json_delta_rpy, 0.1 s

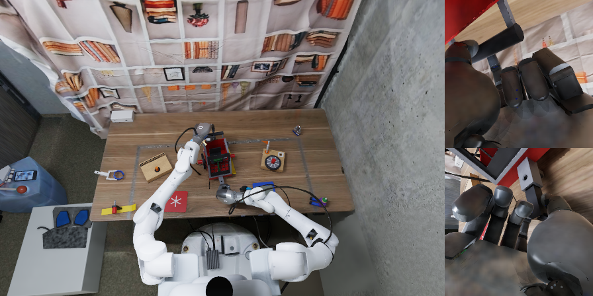R 453 -21 39, 83 14 -55, 17 -99 0, 16, tips -45 -146 237, -44 -171 236, -11 -127 173, 11 -126 167, 23 -134 140. L 726 21 188, 28 -22 -93, 96 13 26, 16, tips -68 151 218, -69 178 220, -32 149 128, -13 151 125, 2 166 111. Camera -94 9 1419, 51 -2 -86, -4 -100 0

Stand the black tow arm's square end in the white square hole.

{"right": {"position": {"x": -7.3, "y": -1.1, "z": -0.3}, "grip": 0.00}, "left": {"position": {"x": 1.0, "y": 1.1, "z": 1.1}, "grip": 0.00}}
